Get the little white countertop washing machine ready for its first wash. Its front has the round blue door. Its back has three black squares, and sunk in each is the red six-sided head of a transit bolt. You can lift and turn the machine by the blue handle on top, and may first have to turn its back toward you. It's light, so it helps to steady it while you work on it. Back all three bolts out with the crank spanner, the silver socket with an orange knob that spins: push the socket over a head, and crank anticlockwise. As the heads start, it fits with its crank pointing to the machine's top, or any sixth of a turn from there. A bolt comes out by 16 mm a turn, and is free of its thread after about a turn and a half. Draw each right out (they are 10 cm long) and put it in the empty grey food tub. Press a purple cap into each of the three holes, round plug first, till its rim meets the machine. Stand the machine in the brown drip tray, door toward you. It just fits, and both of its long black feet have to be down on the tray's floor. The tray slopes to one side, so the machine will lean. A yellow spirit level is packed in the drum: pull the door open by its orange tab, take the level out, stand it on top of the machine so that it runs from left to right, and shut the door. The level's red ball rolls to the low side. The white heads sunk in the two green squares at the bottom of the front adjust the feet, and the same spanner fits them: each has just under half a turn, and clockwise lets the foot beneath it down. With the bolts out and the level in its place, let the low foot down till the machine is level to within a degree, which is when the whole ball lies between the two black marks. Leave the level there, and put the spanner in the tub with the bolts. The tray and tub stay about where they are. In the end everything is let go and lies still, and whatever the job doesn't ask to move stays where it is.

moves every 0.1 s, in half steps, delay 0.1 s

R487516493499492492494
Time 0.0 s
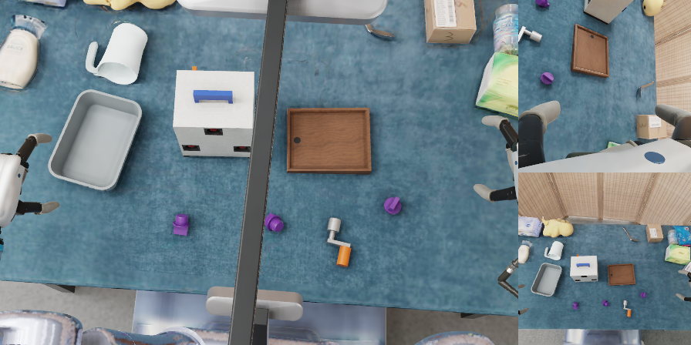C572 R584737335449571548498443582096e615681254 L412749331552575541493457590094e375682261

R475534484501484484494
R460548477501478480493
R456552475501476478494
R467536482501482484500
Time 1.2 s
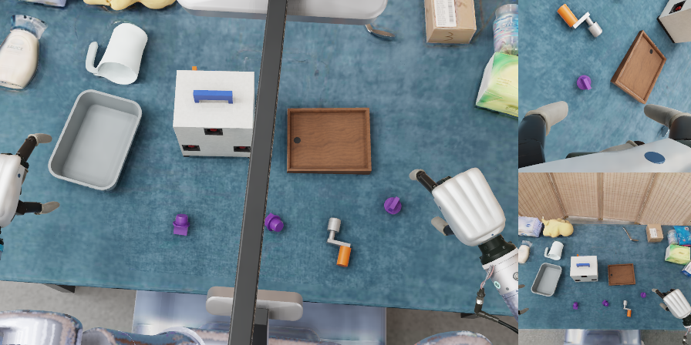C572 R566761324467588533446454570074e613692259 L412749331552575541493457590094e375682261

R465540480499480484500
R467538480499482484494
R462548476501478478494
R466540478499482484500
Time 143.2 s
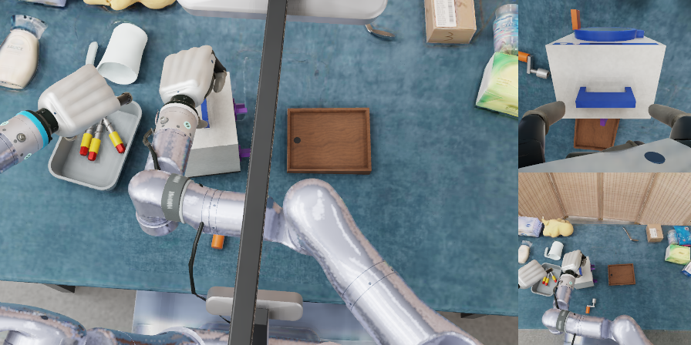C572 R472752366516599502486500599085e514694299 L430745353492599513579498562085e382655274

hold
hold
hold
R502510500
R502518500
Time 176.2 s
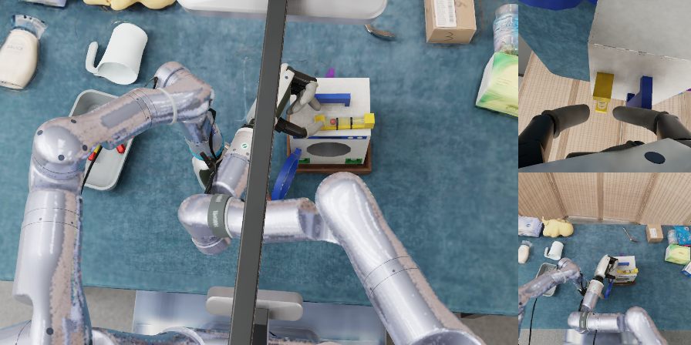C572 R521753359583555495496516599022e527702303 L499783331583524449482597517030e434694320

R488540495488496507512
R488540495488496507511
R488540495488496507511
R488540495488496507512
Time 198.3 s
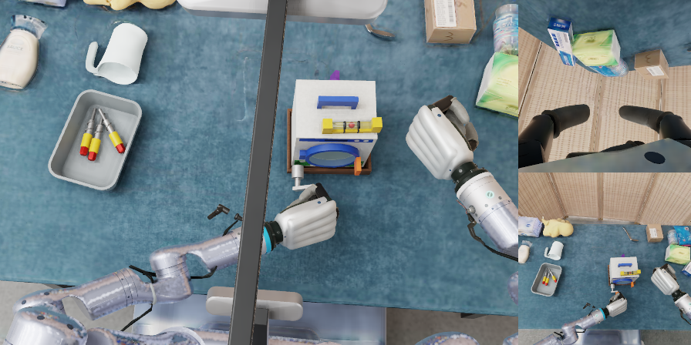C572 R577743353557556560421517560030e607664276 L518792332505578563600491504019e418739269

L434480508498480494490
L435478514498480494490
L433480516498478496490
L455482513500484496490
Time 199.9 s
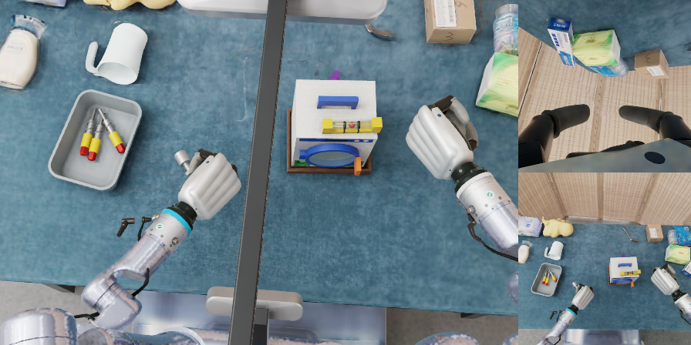C572 R577743353557556560421517560029e607664276 L470784343479585549581487558019e411734239

L455482515502484498490
L443480520500480496490
L431480523500476494490
L455482515502484496490
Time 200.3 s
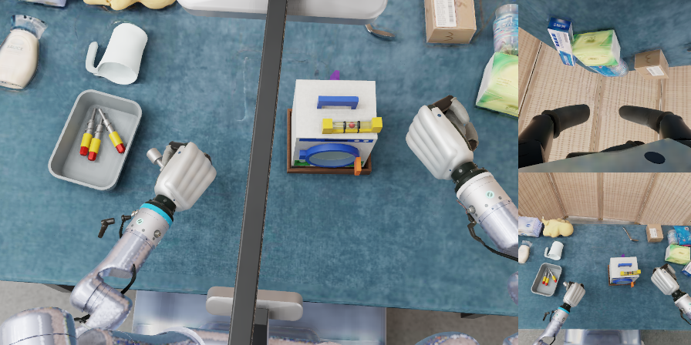C572 R577743353557556560421517560029e607664276 L458783346474586543572488569019e413734236

L455484515502486496490
L441484518500480496490
L429486521500476496490
L455486515502484496490
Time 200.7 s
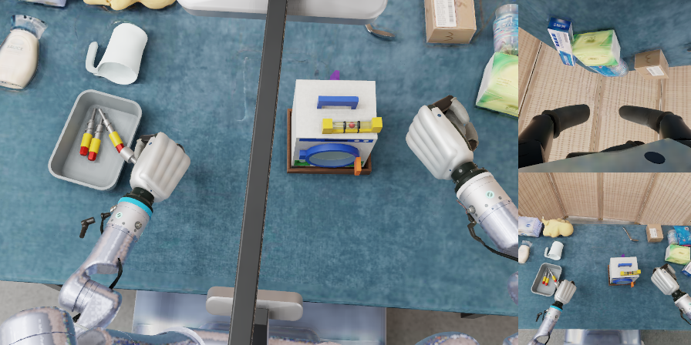C572 R577743353557556560421517560029e607664276 L446782348470588537561488578019e415734234

L455490515502486498490
L441494520500480496490
L429496523498476494490
L453494515500484496490
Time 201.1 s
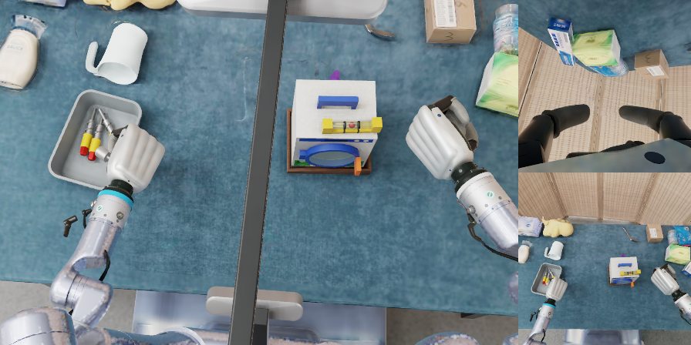C572 R577743353557556560421517560029e607664276 L434783351468590531550488586019e417735234

L457502517502486498490
L455512519502484496490
L455512517500484496490
L473502516502490498490
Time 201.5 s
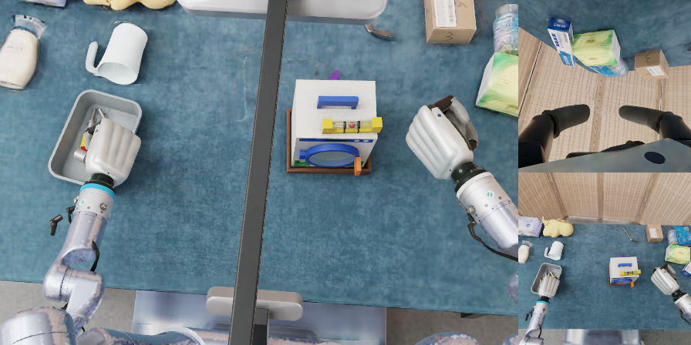C572 R577743353557556560421517560029e607664276 L425786353468592525539489591019e419736235

L489506511
L499514508
L503514508
L505508508
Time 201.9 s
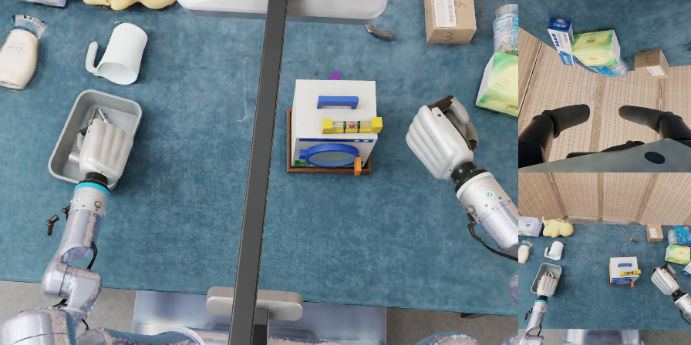C572 R577743353557556560421517560029e607664276 L423791354468592524538490592019e419737237

L505502508506500502490
L505502508506498502490
L505502508
L505502508
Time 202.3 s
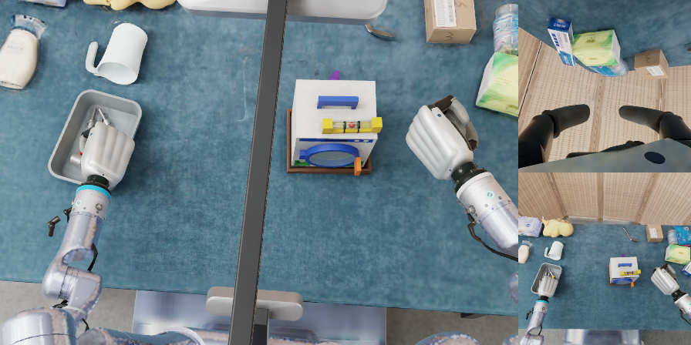C572 R577743353557556560421517560029e607664276 L423794354467591525540490591019e419737238

L507502508504496500490
L509498507
L509492507504496496521
L508490505504496496521
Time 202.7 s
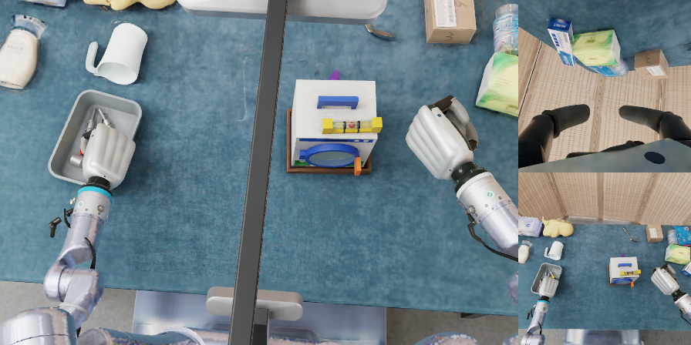C572 R577743353557556560421517560029e607664276 L423795354467591525539489591019e418737239

L506490506504498498515
L502490506
L500490506
L500492504
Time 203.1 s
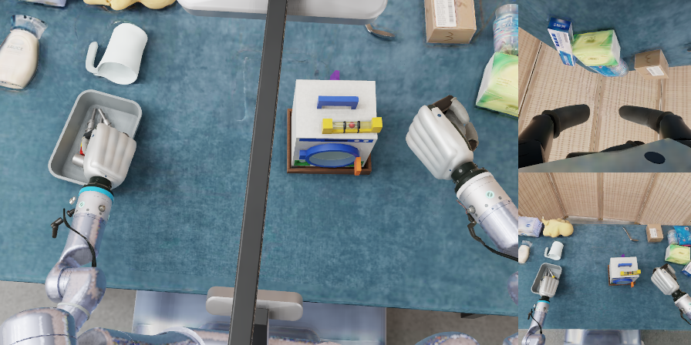C572 R577743353557556560421517560029e607664276 L424795354468591525539488591027e418737239

L502494504
hold
hold
hold
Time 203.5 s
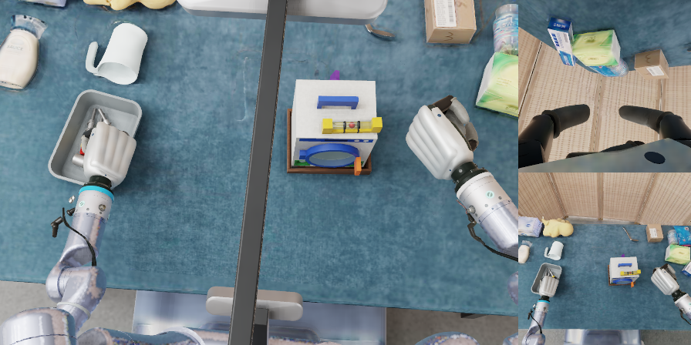C572 R577743353557556560421517560029e607664276 L424794355468591526538487591027e418737239

hold
hold
hold
hold
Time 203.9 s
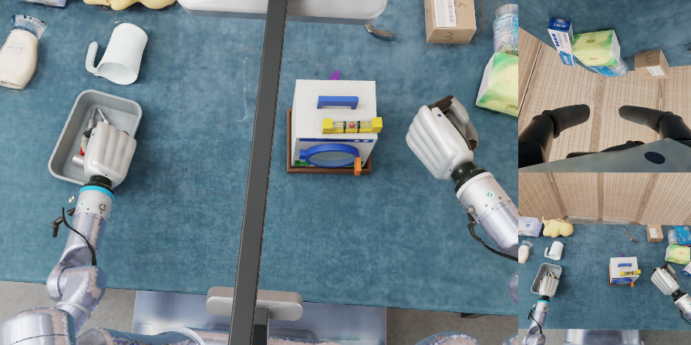C572 R577743353557556560421517560029e607664276 L424794355468591526538487591027e418737239

hold
hold
L500478498
L502456498
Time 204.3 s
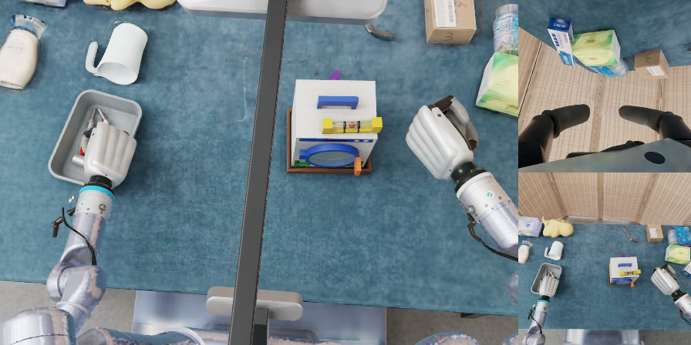C572 R577743353557556560421517560029e607664276 L424792355468591527539487591027e419737238

L496438498
L494430496
L470428498498496506514
L444430500499498512514
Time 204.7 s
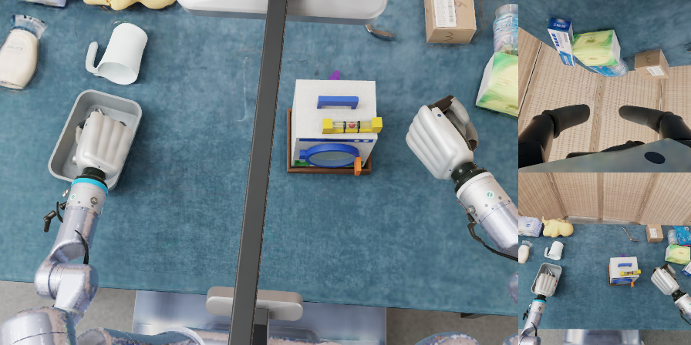C572 R577743353557556560421517560029e607664276 L423778355469591527539486591033e417735235

L436436498498498504519e424466503
L436436500498500502515e408454506
L454462501499504510508
L484488501
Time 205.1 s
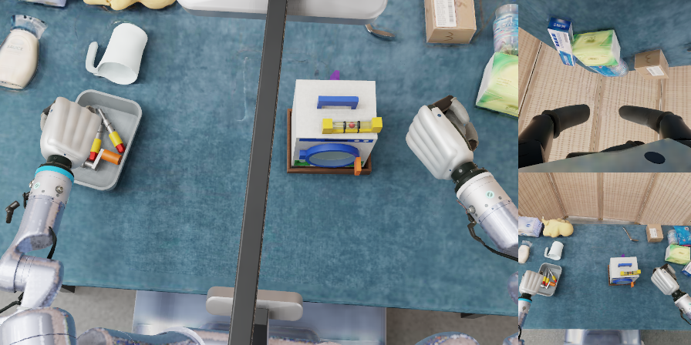C572 R577743353557556560421517560029e607664276 L412766355468591526538487591049e407730236

hold
L496502498
L496502498
L496502498
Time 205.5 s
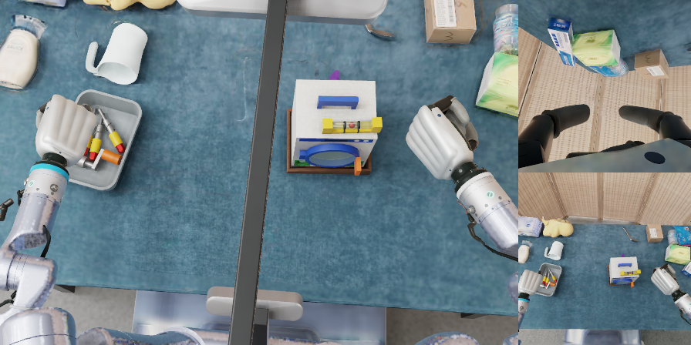C572 R577743353557556560421517560029e607664276 L412766355468591526539487591049e405729236

L496502498
hold
hold
hold
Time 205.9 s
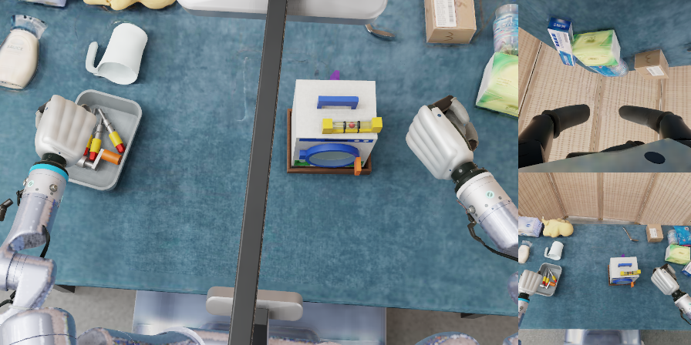C572 R577743353557556560421517560029e607664276 L412766355468591526539488591049e405729236

hold
hold
hold
hold
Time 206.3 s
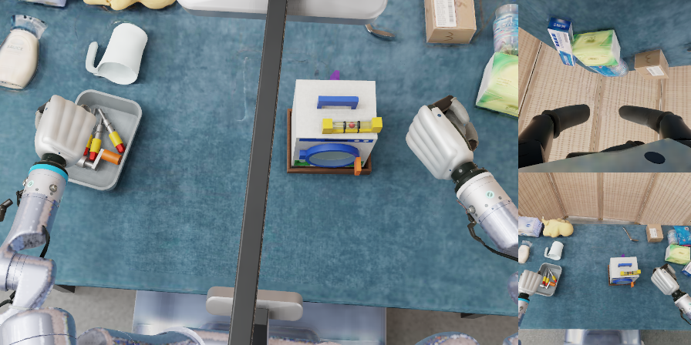C572 R577743353557556560421517560029e607664276 L412766355468591526539488591049e405729236

hold
hold
hold
hold
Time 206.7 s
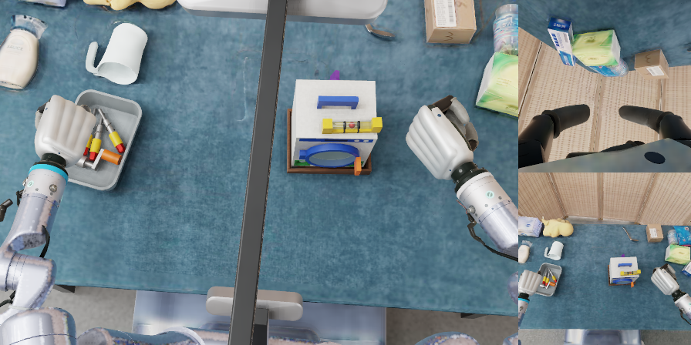C572 R577743353557556560421517560029e607664276 L412766355468591526539488591049e405729236

done
